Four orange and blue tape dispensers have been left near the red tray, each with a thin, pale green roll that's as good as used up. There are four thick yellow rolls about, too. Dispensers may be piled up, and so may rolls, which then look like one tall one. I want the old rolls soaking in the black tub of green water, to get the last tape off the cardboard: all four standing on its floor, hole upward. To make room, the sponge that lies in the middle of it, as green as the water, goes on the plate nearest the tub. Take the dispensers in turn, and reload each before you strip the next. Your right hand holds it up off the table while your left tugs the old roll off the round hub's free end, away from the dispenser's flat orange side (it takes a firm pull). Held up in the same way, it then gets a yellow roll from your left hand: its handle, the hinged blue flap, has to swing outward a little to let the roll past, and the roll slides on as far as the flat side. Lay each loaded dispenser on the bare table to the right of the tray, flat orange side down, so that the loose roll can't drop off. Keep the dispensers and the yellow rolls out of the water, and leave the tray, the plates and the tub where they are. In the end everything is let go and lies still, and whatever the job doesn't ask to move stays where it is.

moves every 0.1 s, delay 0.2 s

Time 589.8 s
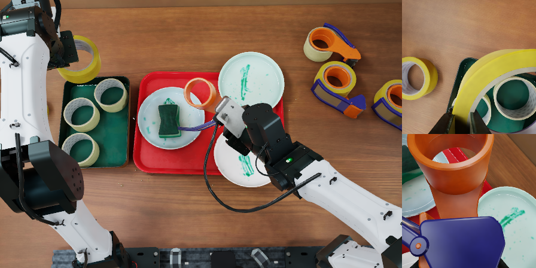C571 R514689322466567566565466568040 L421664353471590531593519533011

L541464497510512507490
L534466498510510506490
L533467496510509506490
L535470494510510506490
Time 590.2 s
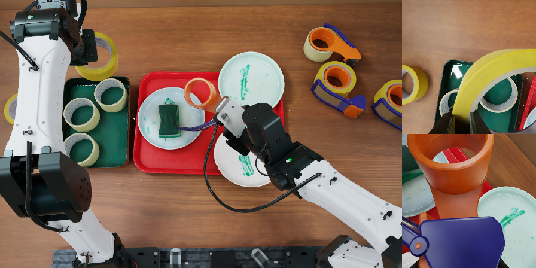C571 R514689322466567566565466568040 L432661353471588537595522523011

L542471492511512506490
L533471493510509504490
L532472490510509504490
L534474489511510505490
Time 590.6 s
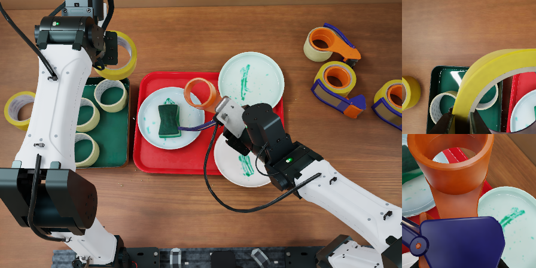C571 R514689322466567566565466568040 L444658351472585544596525512011

L541474487511512505490
L533474489510509504490
L530476487511509503490
L531478484512509504490
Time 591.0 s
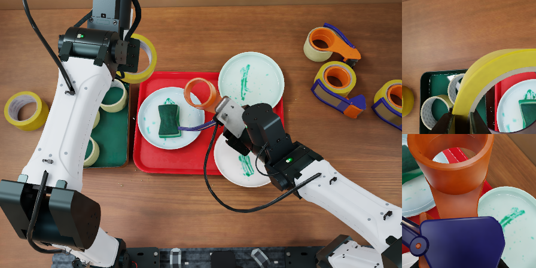C571 R514689322466567566565466568040 L455657348474582551596529502011

L539480480511512504490
L530479484510509503490
L527481483511509502490
L528483481512509502490
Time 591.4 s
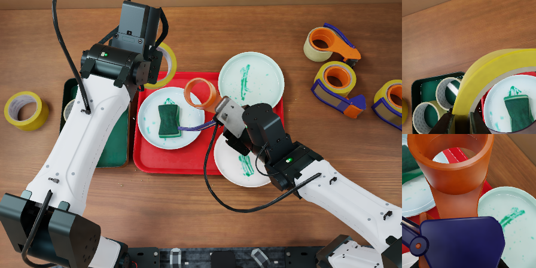C571 R514689322466567566565466568040 L466657343478578558594532493011

L536485476512512503490
L528483481510509502490
L524486480510509501490
L522489480511508500490
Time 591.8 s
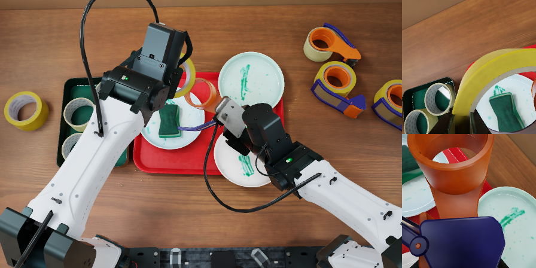C571 R514689322466567566565466568040 L476658338483574565592535483011

L524490477511509500490
L521489479510508500490
L514487484509505500490
L509489490508504500490
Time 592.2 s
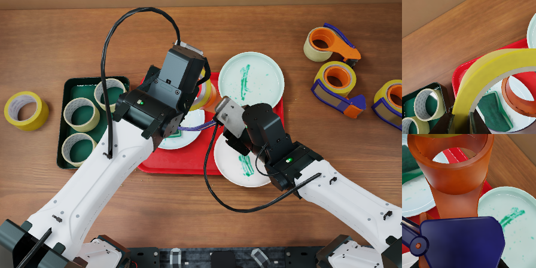C571 R514689322466567566565466568040 L484660331489570571589538476011

L507491494508503499490
L505493494508502498490
L505493494507502498490
L505491494507502498490
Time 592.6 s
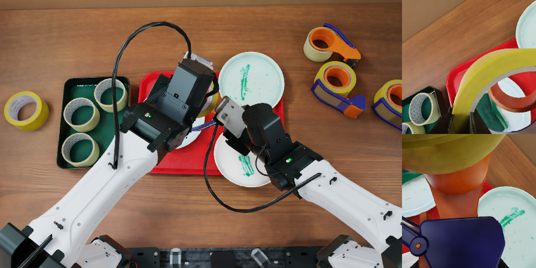C571 R514689322466567566565466568040 L487663329492568573587540473011

L505489495507502498490
L505489494507503498490
L504488495507502498490
L503486495507502498490
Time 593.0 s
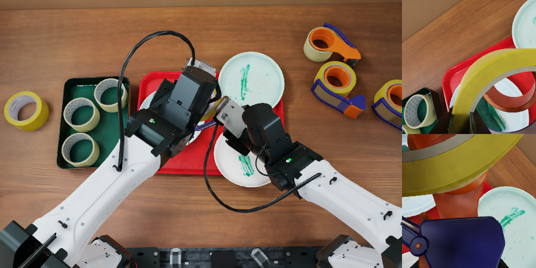C571 R514689322466567566565466568040 L488666328493567574587541471011

L502484496506501497490
L502483496506501497490
L502482497506500497490
L502482497506500497490
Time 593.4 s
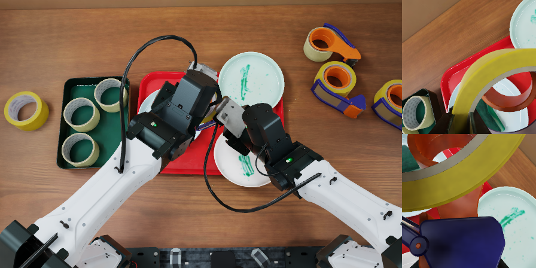C571 R514689322466567566565466568040 L489667328494567574586541470011

L502482497506500497490
L501485497505500497490
L500491498504500498490
hold
L500502500
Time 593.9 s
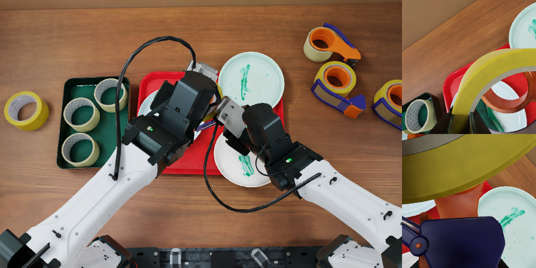C571 R514689322466567566565466568040 L489663327496563578587541472011

L500502500
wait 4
L502505502500501499490
L503509504500502497490
L503510503500502497490
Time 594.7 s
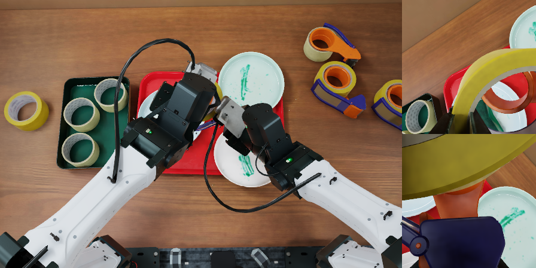C571 R514689322466567566565466568040 L489663327496562578587540472011

L502511503
L502511503
L501510505
L500512506
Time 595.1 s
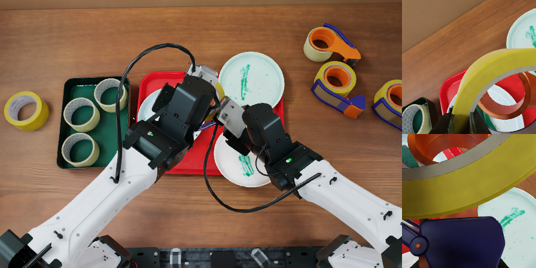C571 R514689322466567566565466568040 L490665328499560580588539472011

L499514507
L498515506497500501490
L498514504496500501490
L498511504496500501490
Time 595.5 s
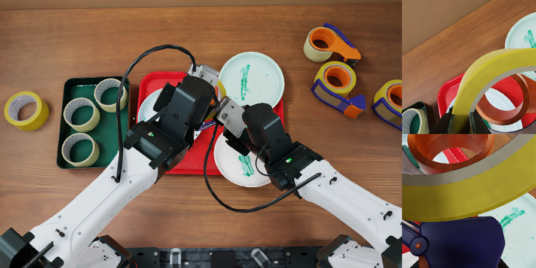C571 R514689322466567566565466568040 L491665329500559581588538472011

L498510504497500501490
L498509504497500501490
L498509503497500501490
L498507503
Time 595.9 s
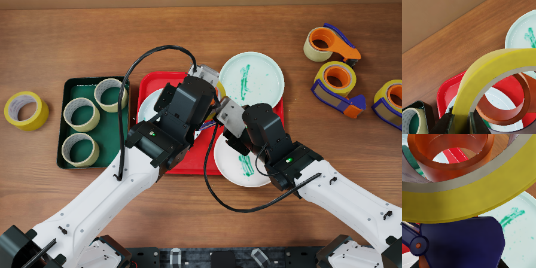C571 R514689322466567566565466568040 L491667329500560580588538472011

L499503502
L500501501
hold
hold
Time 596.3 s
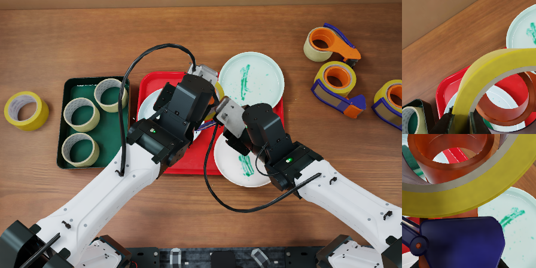C571 R514689322466567566565466568040 L490669330499562579588539471011

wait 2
L498499502
L496500504499500501490
L495500506
L496500507
L497498507
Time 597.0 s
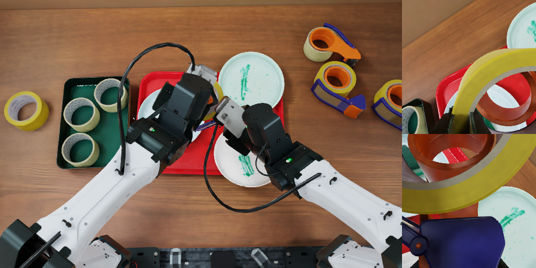C571 R514689322466567566565466568040 L490669330499563578587539470011

L496498507
L497499507
L497500506
L498501505
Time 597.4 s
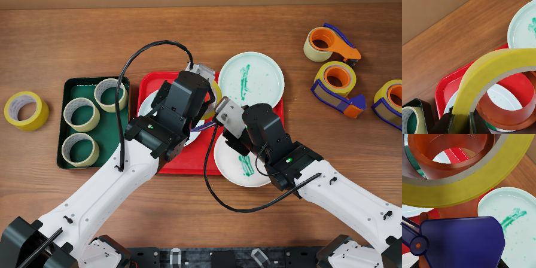C571 R514689322465567565565467569040 L489670331499564577587538469011

L499500505
L497501506498500497490
L495502508495502495490
L495501509493503493490
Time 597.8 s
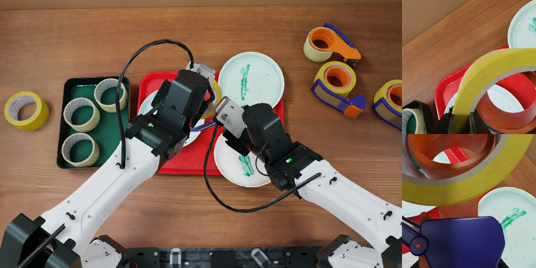C571 R514689322465567565565467569040 L489671332500564577587538468011

L495501510492504493490
L495501510492504493490
L496501509492505492490
L496501509492505492490
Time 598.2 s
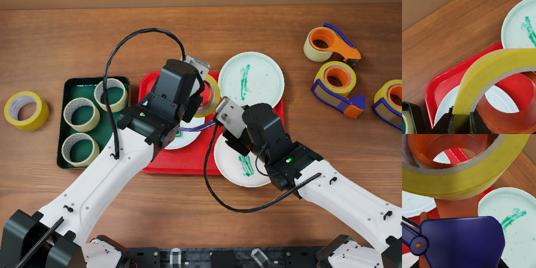C571 R514689322465567565565467569040 L488672334508570571588528462011

L496502509491505492490
L498503509492505493490
L499503508493505493490
L500501506496504495490
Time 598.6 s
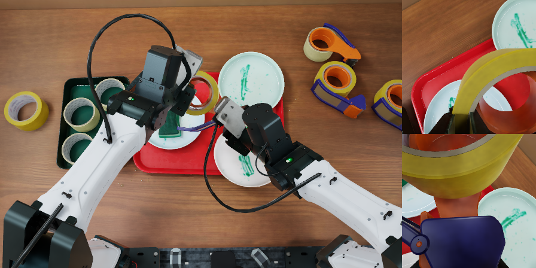C571 R514689322465567565565467569040 L486672336518577562588515456011

L501501505497503496490
L501502505498503497490
L502504505497503497490
L501502504498502498490
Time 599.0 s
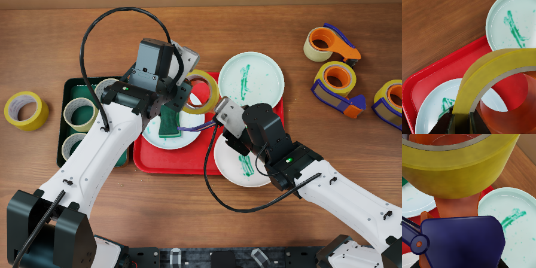C571 R514689322465567565565466569040 L486674337524579556588507452011

L501500503
L500498502
L500497502
L499497502
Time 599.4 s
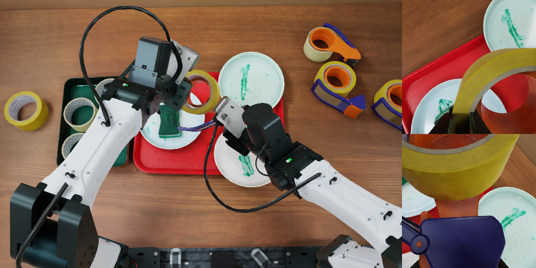C571 R514689322466567566565466568039 L486675338526580554587505451011

L499497502
L500497502
L500497502
L499498502
L499498501
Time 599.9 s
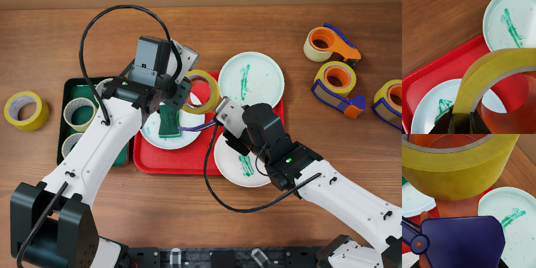C571 R514689322466567566565466568039 L486675338527580554587504450011

L500498501
L500498501
L499498501
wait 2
L500502502499500500490
L501504502497500501490
L502507503495500501490
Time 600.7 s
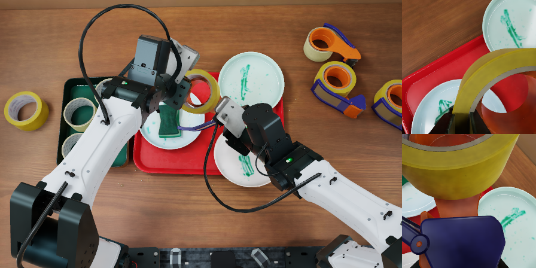C571 R514689322466567566565467568039 L486675338527580553587504450011

L503510503495500501490
L502508502497500501490
L501506500
R498500499 L501506499
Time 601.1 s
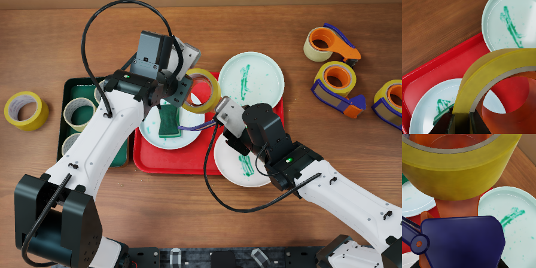C571 R514689322466567566565466568039 L487675339527582550586503450011

R498500499 L501506499
R498500499 L501506499498500501515
R498500499 L501506499498500501515
L501505499498500501512
L501503498
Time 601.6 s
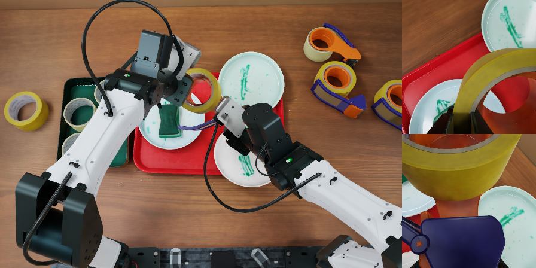C571 R514689322467567566565466568039 L487676340527583550586503450019

R498498501 L501504498
R499498501 L501504497
R499498501 L501504498
R499498500 L501503498
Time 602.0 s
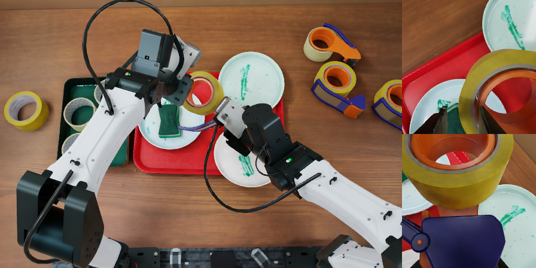C571 R515689322467568565565466568039 L487676340526583549586503450025

R499498501 L499493495
L497483492
L494473493
L492463496505500498500
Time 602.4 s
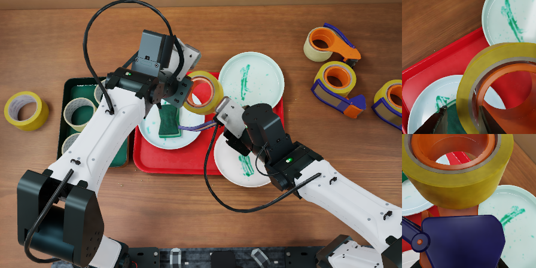C571 R515689322467568566565466568039 L486677338525585547586502450025

L481459496508500497500
L471457497510500497500
R510490497495501501490 L464459497510501497500
R521480494490502502490 L464463496509502497500
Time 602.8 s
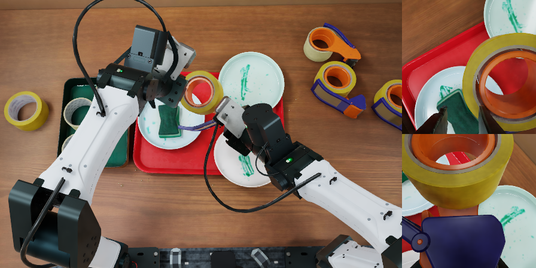C571 R515689322467568566565466568039 L482671337524585546587502451025

R525469496490503504490 L470467495508504497500
R523453502494504509490 L484474496507505498500
R523451501493504510490 L497479497507505498500
R525460497491503509490 L503483497506505498500
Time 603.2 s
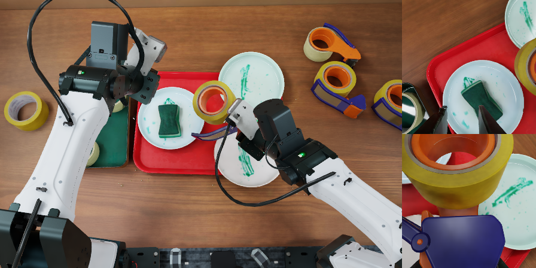C571 R523689318472579555566475570039 L469664336523583551589503454025

R526469495489503509490 L503485497505503498500
R528472493488502509490 L502485497505503498500
R524474494490501508490 L502485498505502498500
R524476494491499509490 L501487498504502498500
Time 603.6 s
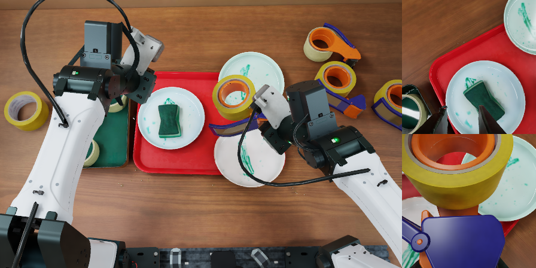C571 R535680315472585544574490567039 L469663336525582551588504452025

R526479493489498509490 L500493499
R523484493490498508490
R523490494490497508490
R525495492489497508490
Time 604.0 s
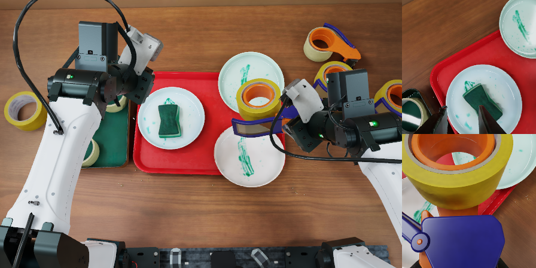C571 R547675312470590532579504561039 L469660335527580554587504451025

R524497493489497508490
R524500495495496507490
R525503494499495508490
R529506491500495508490
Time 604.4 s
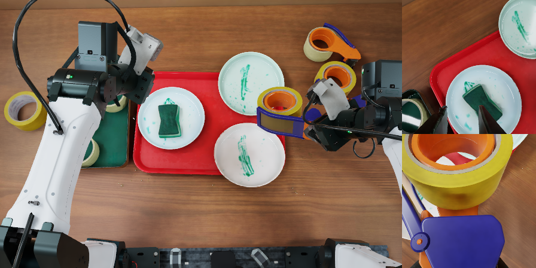C571 R558674309467592520581517556039 L469660335528580554587504450025

R517506491500494507490
R515512490500494507490
R516517487500494508490
R523525484498496509490
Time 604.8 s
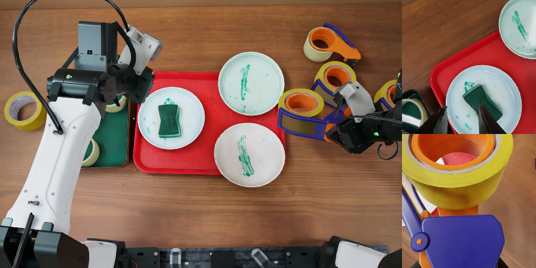C571 R570676308466591522582518555039 L469660335528580554587504450025

R513521487498495508490
R511521489505494508490
R513522490512494507490
R518526488515495508490
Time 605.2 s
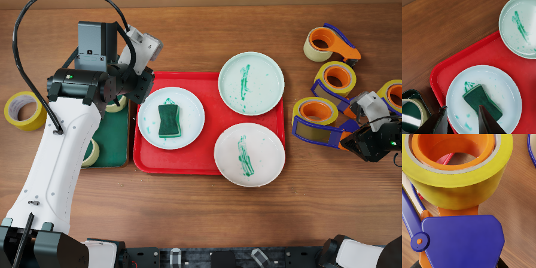C571 R579682305464591521582520554039 L469660335528580554587504450025

R516527487515495507490
R513527489516494508490
R511529490516494508490
R501521492513493509490
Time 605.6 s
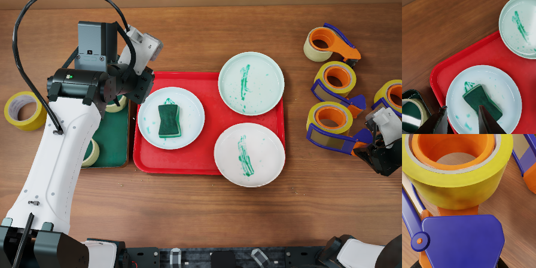C571 R591692303466587535583510555039 L469660335528580554587504450025

R496519493511494509490
R493518496511494509490
R494520496510496509490
R491517496508496510490
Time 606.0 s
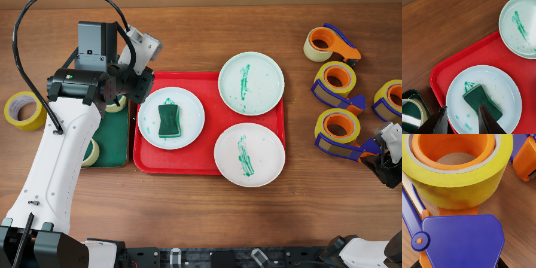C571 R598701300466583543581503558039 L469660335528580554587504450025

R488514497506497510490
R486511498505497509490
R484510498504498509490
R484509497504499510490
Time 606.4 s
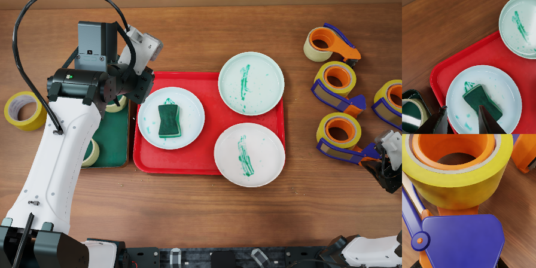C571 R600708300465581547580500560039 L469660335528580554587504450025

R484505497503499510490
R483505497502499510490
R484507497502499510490
R484509497502499510490
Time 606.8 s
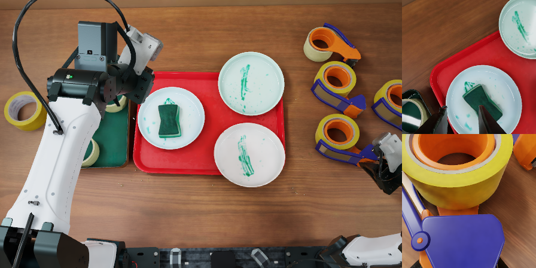C571 R600710300465580548580499560039 L469660335528580554587504450025

R483509495501499510490
R483508493499499509490
R484507492499499508490
R484507492499499508490
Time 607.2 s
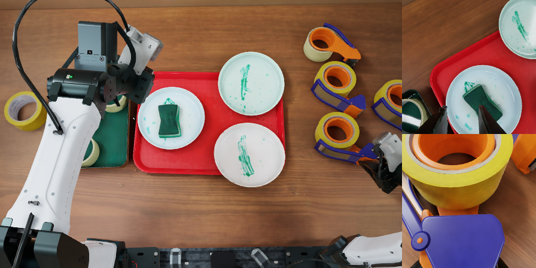C571 R600711301464578551580498560039 L469660335528580554587504450025

R484507492498499508490
R485507493498499508490
R488505494499499506490
R492503496499499504490
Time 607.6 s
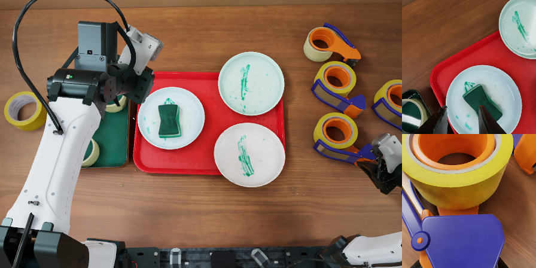C571 R599712300462577551580500560039 L469660335528580554587504450025

R494501497
R497500499
hold
hold
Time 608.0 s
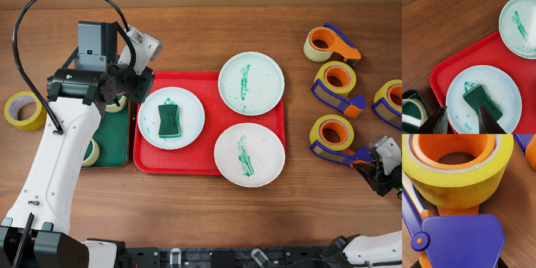C571 R597713299459576550580503560039 L469660335528580554587504450025

hold
R500500500500500500520
R500500500500500500520
R500500500500500500517
hold
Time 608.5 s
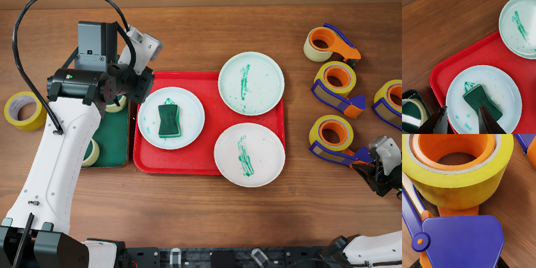C571 R597713299458576550579504561049 L469660335528580554587504450025

hold
hold
R507491492
R513481484
R520468490502500496500
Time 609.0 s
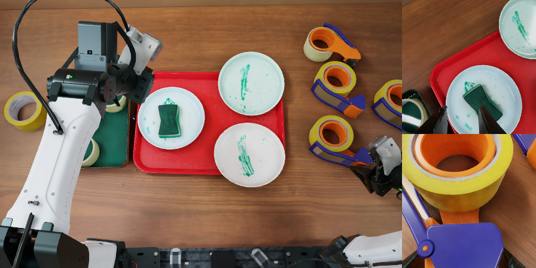C571 R596712299457575550579506561058 L469660335527580554587504450025

R525458500505499491500
R516448518505501489500
R508443531503503490500
R499441542500506492476
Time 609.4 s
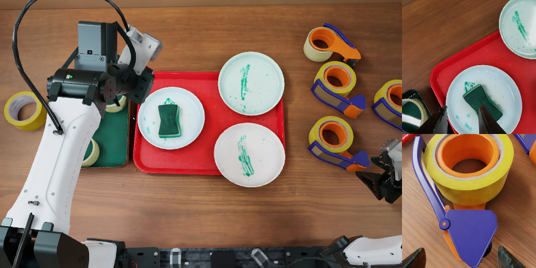C571 R597704294454574548580511560058 L469660335527580554587504450025

R493442548498509495476
R490447551496512497489
R490450553495515498500
R492459549495516499500
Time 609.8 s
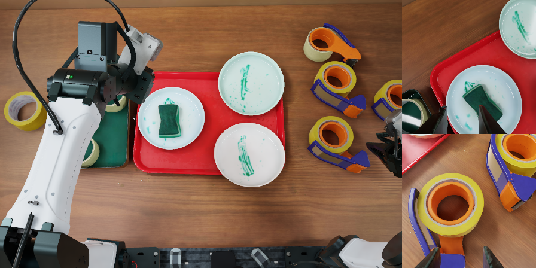C571 R595687308460577550579502561035 L469660335527580554587504450025

R495467546496516498500
R496475542496515498500
R500484532497512498500
R500487533498512498500
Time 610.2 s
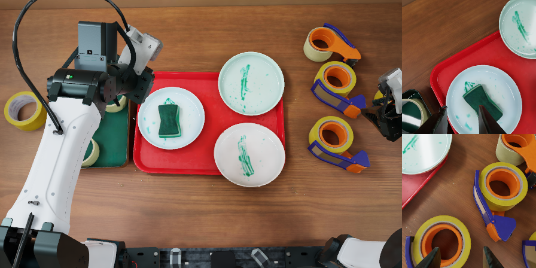C571 R589675323465579550584503554035 L469660335527580554587504450025

R498488538498512497500
R494487546499511497500
R498488536499510497500
R499493536500511497500
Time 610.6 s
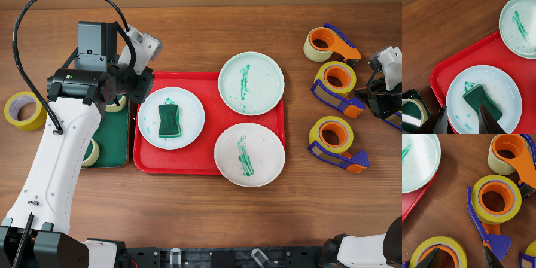C571 R585673333469581549587505549035 L469660335527580554587504450025

R498496540500511496500
R494499546500511496500
R497498536500510497500
R499501535501510497500
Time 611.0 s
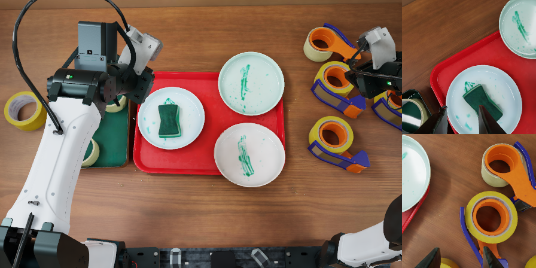C571 R582674345473583548590504544035 L469660335527580554587504450025

R498503538502510496500
R495508543501510496500
R496506533501509497500
R498508533501509496500
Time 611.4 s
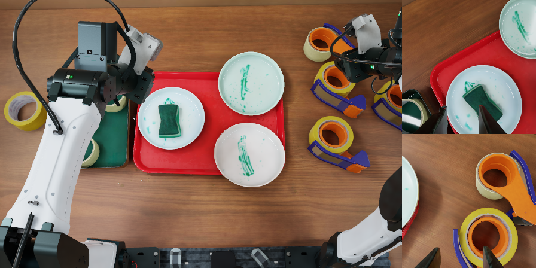C571 R578678355476584548592504539035 L469660335527580554587504450025

R499509536502510496500
R496512540503509496500
R497511531502508497500
R499509526502508497500
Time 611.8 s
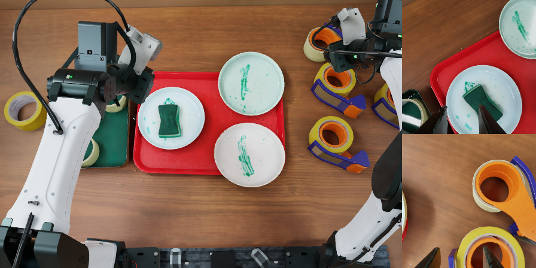C571 R575685364480586547594503534035 L469660335527580554587504450025

R501504525503507497500
R501503524504506497500
R501503521503506497500
R501502519503505497500
